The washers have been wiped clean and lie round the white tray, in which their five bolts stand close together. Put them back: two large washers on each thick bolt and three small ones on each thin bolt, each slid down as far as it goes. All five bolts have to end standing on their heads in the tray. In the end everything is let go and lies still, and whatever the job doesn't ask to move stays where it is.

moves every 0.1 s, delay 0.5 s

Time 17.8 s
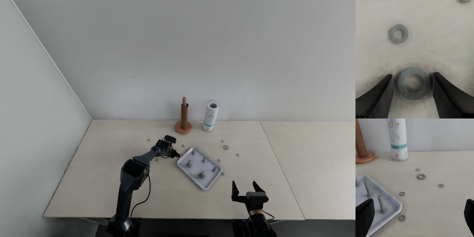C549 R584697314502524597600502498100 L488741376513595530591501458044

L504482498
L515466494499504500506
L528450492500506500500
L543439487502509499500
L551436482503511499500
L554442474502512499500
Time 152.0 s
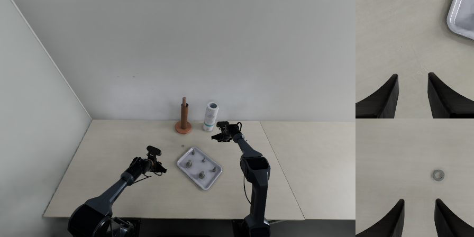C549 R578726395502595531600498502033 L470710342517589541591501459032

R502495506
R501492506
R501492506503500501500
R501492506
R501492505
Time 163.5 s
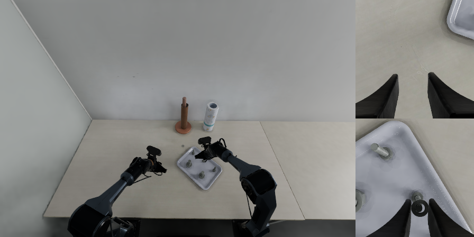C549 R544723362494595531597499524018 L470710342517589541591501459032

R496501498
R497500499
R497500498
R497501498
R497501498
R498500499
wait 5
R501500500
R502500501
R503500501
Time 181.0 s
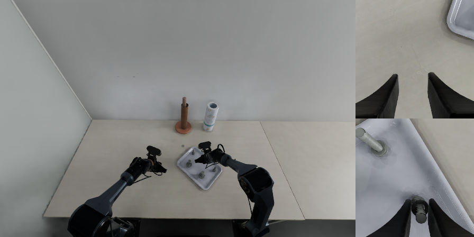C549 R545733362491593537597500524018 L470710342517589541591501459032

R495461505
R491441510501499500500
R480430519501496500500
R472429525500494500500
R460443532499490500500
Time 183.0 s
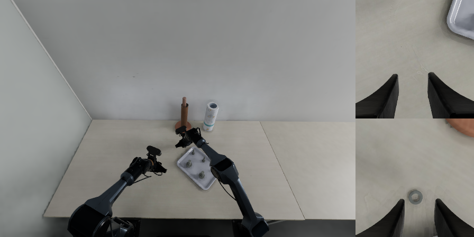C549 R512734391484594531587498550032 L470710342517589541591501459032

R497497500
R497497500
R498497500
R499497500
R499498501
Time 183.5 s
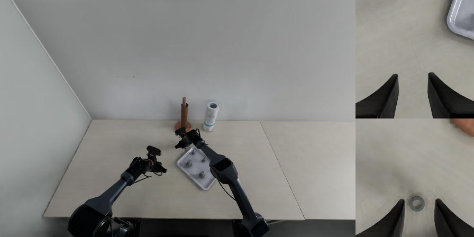C549 R511737392483593532586498551032 L470710342517589541591501459032

R500498501
R500497501
R500498501
R500498501
R500498501
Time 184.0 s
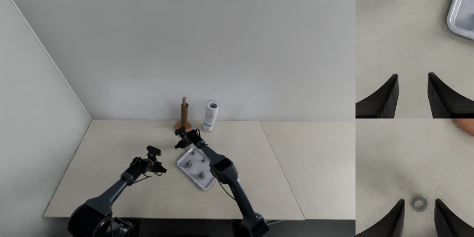C549 R510737392482593532586499551032 L470710342517589541591501459032

R500498501
R500498501
R500498501
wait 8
R501505499
R502509499
R502513499
R502516499
R502515498
R502514498
R503513498
R503512498
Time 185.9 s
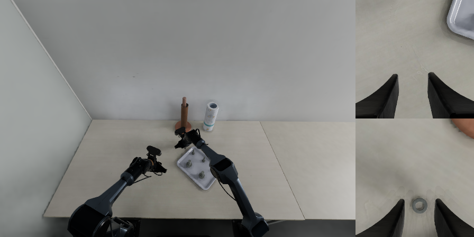C549 R510737392481593532586499551032 L470710342517589541591501459032

R503512497498501499494
R503512497498501499494
R503512497
R503511497
R502510498
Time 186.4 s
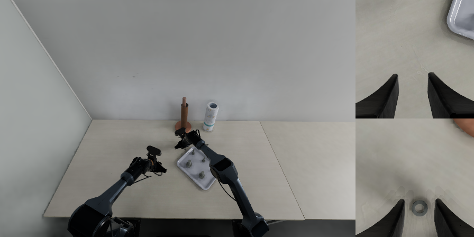C549 R510738392481592533586499551032 L470710342517589541591501459032

R502506499
R501502500500500499488
R500499500500500500488
R500498500500500500494
hold
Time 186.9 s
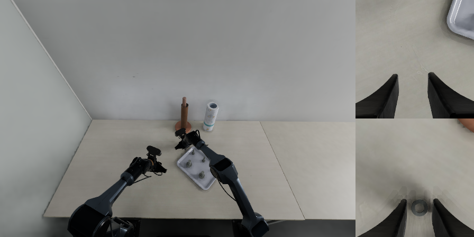C549 R510740392481593532586499551027 L470710342517589541591501459032

R501489499
R501481499
R507461495500501499500
R511442492500502500500
R522430486501505500500
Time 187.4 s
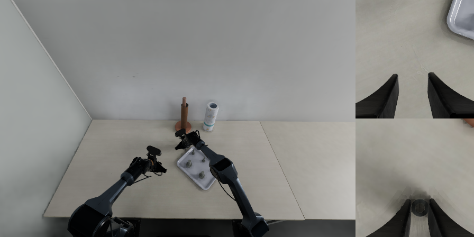C549 R510741392482593532586499551019 L470710342517589541591501459032

R532428479500507499500
R544442469499509499500
R552454462499511498500
R555475456500511498500
R554490455502511499500
R545507461502509500500
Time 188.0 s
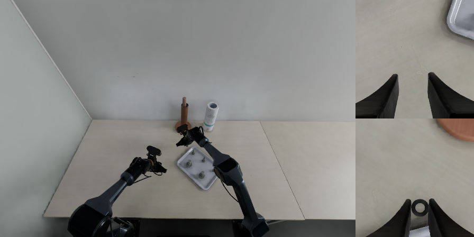C549 R514724389482593533588500548019 L470710342517589541591501459032

R537518468502507500500
R524523480503505500500
R515524488503503500500
R507517496503501500500
R503510500
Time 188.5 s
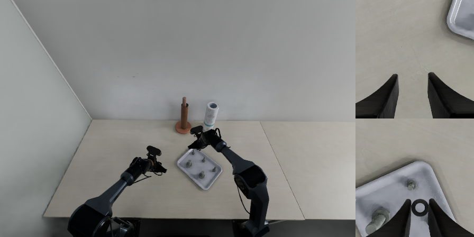C549 R534711371488594533594500534019 L470710342517589541591501459032

R501503503
R501500503
R501499502
hold
hold
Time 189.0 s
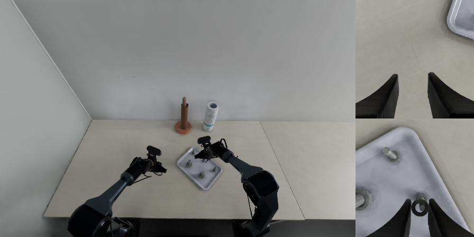C549 R543721363490593534596500528019 L470710342517589541591501459032

hold
hold
hold
hold
hold
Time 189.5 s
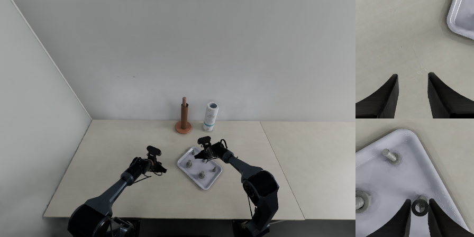C549 R543721363490593536596500528019 L470710342517589541591501459032

R502501498
R503503497
R503504497
R503503497
hold
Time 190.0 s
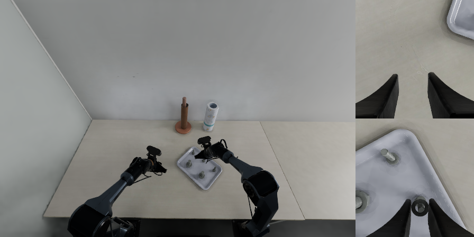C549 R543721363490593536596499528019 L470710342517589541591501459032

hold
R500497501
R500497501
R500497501
R499498500
hold
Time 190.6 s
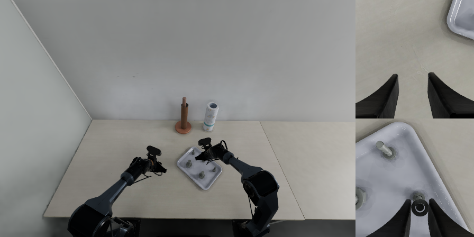C549 R544723362491593535596499528019 L470710342517589541591501459032

hold
hold
hold
hold
R498501499
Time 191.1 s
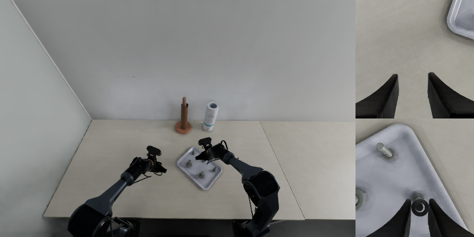C549 R544723362490593536596499528019 L470710342517589541591501459032

R498501499
R498501499
R498501499
hold
hold
hold
hold
hold
R501501500
R502501500
R502501500
R502502500
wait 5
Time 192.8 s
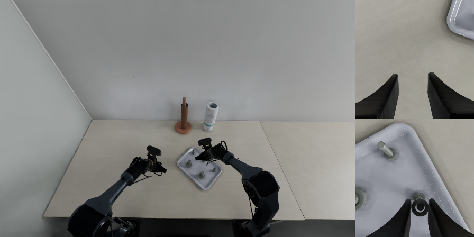C549 R544723362490593536596499528019 L470710342517589541591501459032

hold
R502502500
R501503499
R501504499
R500505499
R500505499
R500506500
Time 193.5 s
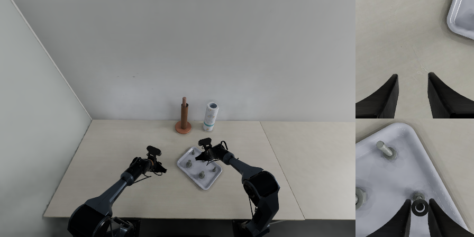C549 R544723362490593536596499528019 L470710342517589541591501459032

R500507500
R500507500
R500507500
R500507500
R500509500
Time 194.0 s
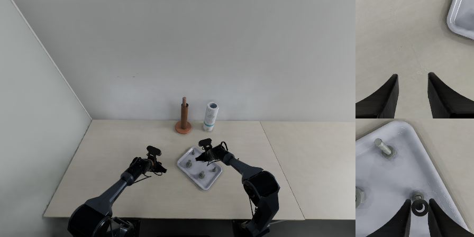C549 R544724361490593537596499528019 L470710342517589541591501459032

R500511500
R500509500
R500509500
R500509500
R500508500
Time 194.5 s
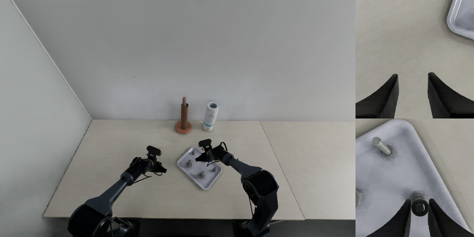C549 R544726362490593537596499529019 L470710342517589541591501459032

R500509499
R500510499
R500509499
R500506500
R500504500
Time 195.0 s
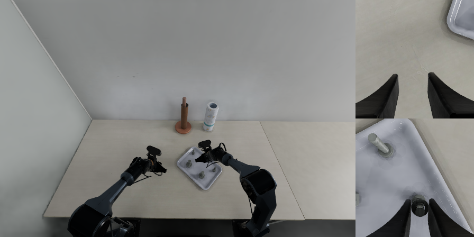C549 R544729362490593537596499529019 L470710342517589541591501459032

R500503500
R500502500
R500502500
hold
hold
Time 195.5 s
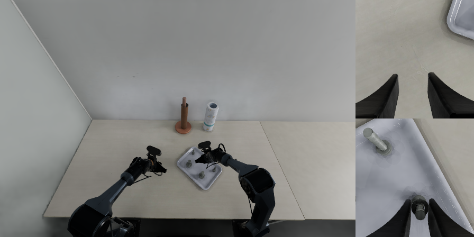C549 R544731362490593536596499529019 L470710342517589541591501459032

hold
hold
hold
R499499500500501500515
R499499500500501500515
R499491500500500500509
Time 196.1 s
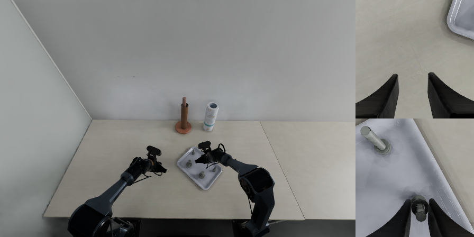C549 R545732362490593536596499528019 L470710342517589541591501459032

R499482499
R504463497500501500500
R508445495
R527441493501505500500
R544444491501509501500
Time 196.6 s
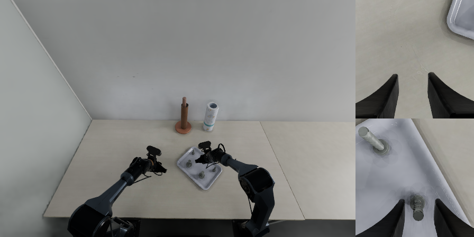C549 R545732362491593536596499527032 L470710342517589541591501459032

R561461489501513501500
R570476486501514501500
R572492481501515501500
R571500478501516501500
R561504479501515501500
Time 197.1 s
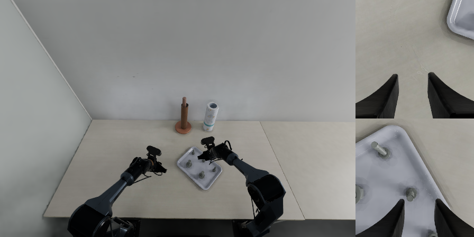C549 R550716361492592538597498525033 L470710342517589541591501459032

R553504482503513501500
R542503485503511501500
R534503486503509501500
R523501490503507501500
R515501492503505501500
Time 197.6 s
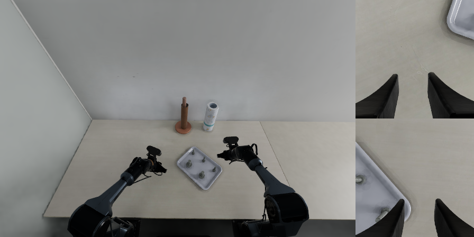C549 R578709355501591540600498503033 L470710342517589541591501459032

R507499496502502501500
R503498498
R500498500
R500498500
R500498500
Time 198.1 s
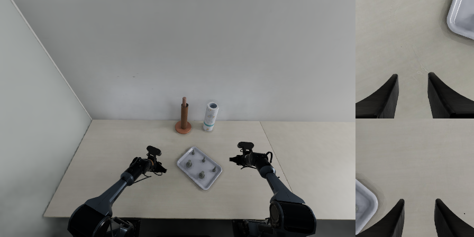C549 R594711348506591542599498489033 L470710342517589541591501459032

R500498500
hold
hold
hold
hold
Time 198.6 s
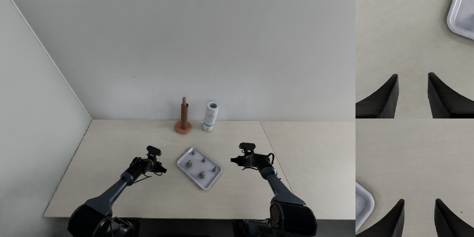C549 R595711348507590542599498488033 L470710342517589541591501459032

hold
hold
hold
hold
hold
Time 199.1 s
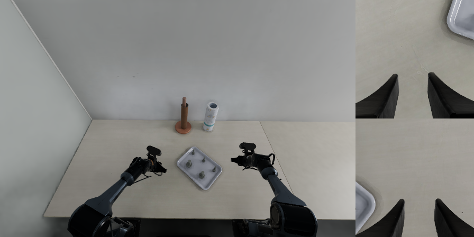C549 R595710348506590543599499488033 L470710342517589541591501459032

hold
hold
hold
hold
hold
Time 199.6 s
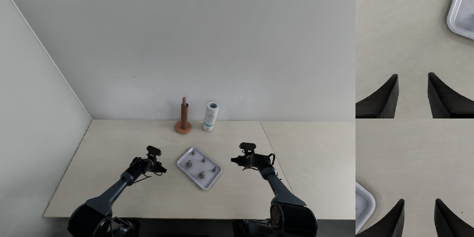C549 R595710348506590543599499488033 L470710342517589541591501459032

hold
hold
hold
hold
hold
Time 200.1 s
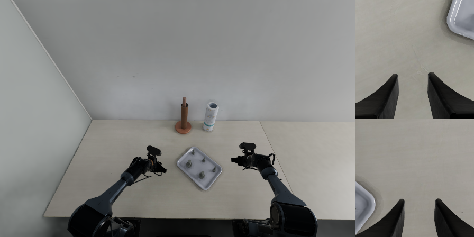C549 R595710348506590543599499488033 L470710342517589541591501459032

done
